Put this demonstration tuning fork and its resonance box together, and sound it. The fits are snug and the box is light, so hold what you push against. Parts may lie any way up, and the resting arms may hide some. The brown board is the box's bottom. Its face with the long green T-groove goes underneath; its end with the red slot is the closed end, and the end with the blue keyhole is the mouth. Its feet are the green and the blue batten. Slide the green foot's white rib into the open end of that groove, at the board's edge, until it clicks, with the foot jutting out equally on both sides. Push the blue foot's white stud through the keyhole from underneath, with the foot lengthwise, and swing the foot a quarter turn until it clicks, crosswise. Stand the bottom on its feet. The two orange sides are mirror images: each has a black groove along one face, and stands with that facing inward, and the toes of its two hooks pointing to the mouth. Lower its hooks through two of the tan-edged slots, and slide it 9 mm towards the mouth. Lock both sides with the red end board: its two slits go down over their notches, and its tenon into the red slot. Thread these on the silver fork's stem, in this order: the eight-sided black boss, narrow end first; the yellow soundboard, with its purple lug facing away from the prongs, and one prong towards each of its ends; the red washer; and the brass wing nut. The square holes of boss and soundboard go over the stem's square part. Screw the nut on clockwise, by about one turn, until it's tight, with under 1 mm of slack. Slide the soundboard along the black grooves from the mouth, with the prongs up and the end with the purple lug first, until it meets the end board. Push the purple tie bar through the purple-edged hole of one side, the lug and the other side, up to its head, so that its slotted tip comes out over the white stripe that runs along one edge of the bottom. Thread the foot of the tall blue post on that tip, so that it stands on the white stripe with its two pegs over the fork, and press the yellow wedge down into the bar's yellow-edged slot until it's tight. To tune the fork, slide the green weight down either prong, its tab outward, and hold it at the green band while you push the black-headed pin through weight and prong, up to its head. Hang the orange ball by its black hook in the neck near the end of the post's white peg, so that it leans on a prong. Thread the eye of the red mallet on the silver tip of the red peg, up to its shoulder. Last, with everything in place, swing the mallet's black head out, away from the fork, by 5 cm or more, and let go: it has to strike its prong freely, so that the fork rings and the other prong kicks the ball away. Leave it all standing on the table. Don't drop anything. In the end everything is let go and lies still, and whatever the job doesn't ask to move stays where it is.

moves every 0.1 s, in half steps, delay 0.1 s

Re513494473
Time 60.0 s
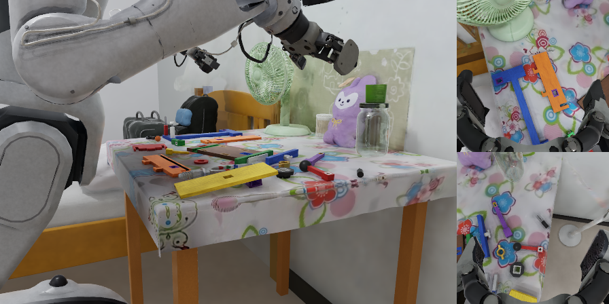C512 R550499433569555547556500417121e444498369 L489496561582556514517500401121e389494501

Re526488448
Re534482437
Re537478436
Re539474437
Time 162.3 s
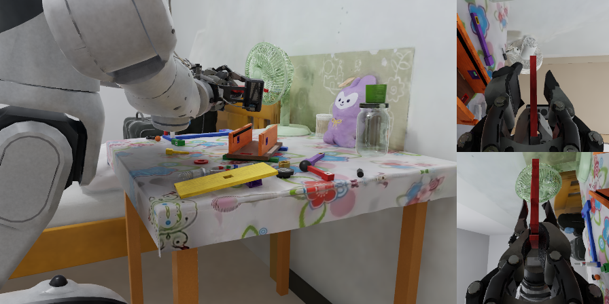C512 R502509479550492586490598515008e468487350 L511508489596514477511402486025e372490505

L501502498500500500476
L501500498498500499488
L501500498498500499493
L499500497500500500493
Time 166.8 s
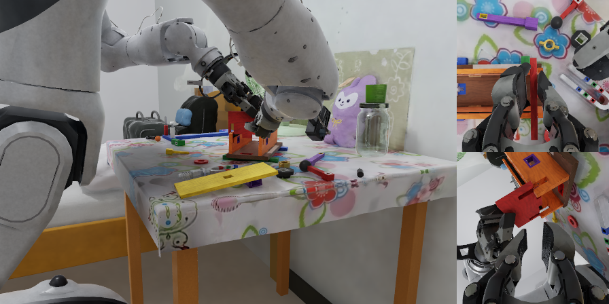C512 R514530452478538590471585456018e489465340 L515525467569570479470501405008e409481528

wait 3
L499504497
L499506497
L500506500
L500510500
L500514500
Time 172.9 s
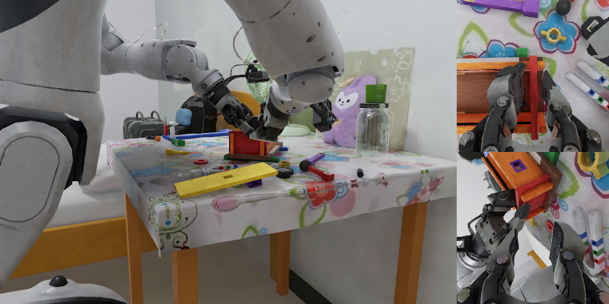C512 R516534450476558578499580440040e492462342 L515537467568570479470501405018e407483526

R530514508462456434500 L462456510
R527514509462456434500 L462456510
R526512511464456435500 L476474505
R523516509463456437500 L492488502
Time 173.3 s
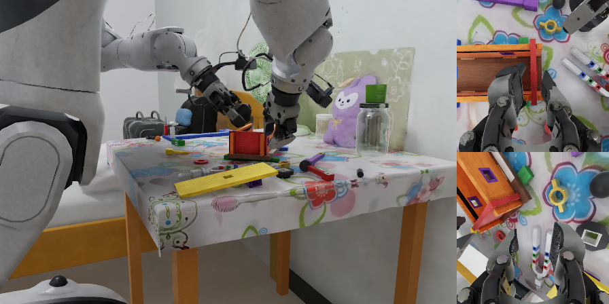C512 R524539449492586551552547428040e500458349 L508530470568570479470501405018e402481530

R517514510467460446500
R511512509472466456500
R508508507482478471500
R500504507489486482500e515486522
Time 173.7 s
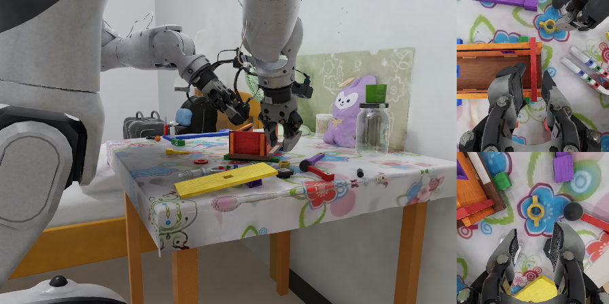C512 R529543449516594530579506439040e505456357 L507529470568570479470501405018e401481531

R500500504495494493500e509488512
R500498504
hold
hold
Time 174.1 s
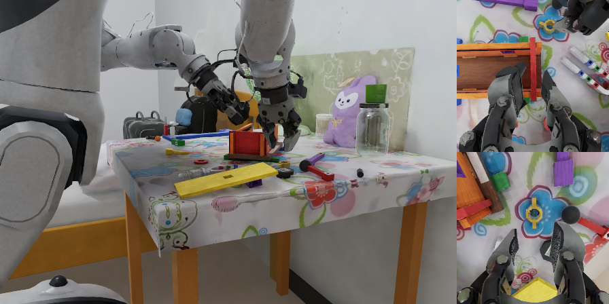C512 R529543450520594527581500442040e507454360 L507529470568570479470500405018e401481531

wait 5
R501514505
R506530510
R506548510
R506556513
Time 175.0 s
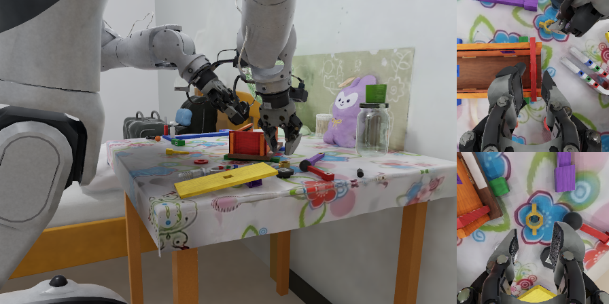C512 R530546452520594528581500442040e507456362 L507529470568570479470500405018e401481531

R502542508
R500524504
R499510502500498500472
R500506500500498500472
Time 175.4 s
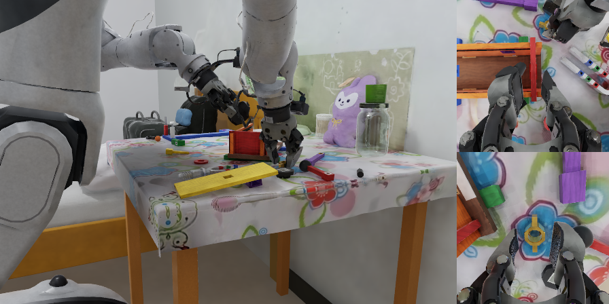C512 R531553453519594528582500442035e506459366 L507529470568570479470500405018e401481531

R498504499500500500482
R499502497500500500488
R499502497500500500488
R499502497500500500488
R499502497
R499502497
R499502497
R499502497
R499502497
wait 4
R498488499 L494500510
R498474499 L490500522
